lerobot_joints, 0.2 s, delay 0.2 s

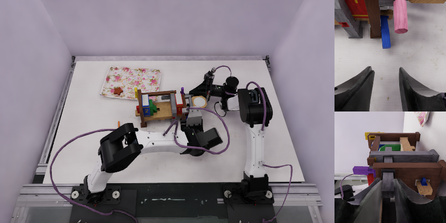R joints 5 139 74 67 -76 93, 442 -98 99, 16 99 0, -1 0 -100, 16. L joints -72 118 85 -32 -56 -65, 258 -84 86, 87 3 -50, 8 -99 8, 39. Camera -189 24 952, 53 -1 -85, 0 -100 0
{"right_j1.pos": 4.8, "right_j2.pos": 139.4, "right_j3.pos": 73.9, "right_j4.pos": 67.4, "right_j5.pos": -76.2, "right_j6.pos": 93.4, "right_grip.pos": 18, "left_j1.pos": -71.8, "left_j2.pos": 117.6, "left_j3.pos": 84.9, "left_j4.pos": -31.8, "left_j5.pos": -56.1, "left_j6.pos": -65.4, "left_grip.pos": 45}

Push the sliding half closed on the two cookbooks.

{"right_j1.pos": 4.8, "right_j2.pos": 139.4, "right_j3.pos": 73.9, "right_j4.pos": 67.4, "right_j5.pos": -76.2, "right_j6.pos": 93.4, "right_grip.pos": 0, "left_j1.pos": -73.6, "left_j2.pos": 126.8, "left_j3.pos": 87.6, "left_j4.pos": -31.4, "left_j5.pos": -68.9, "left_j6.pos": -69.1, "left_grip.pos": 44}
